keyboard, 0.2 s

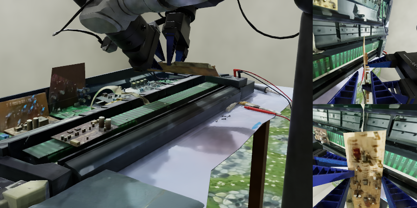R 43 167 996, -23 82 -53, 33 57 75, 62. L 11 155 984, 39 56 73, 24 -83 51, 26. Camera 314, 0 26 96, 100 0 0

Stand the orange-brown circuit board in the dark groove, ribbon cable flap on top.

R> x14 L> a1 f1 s1 x1
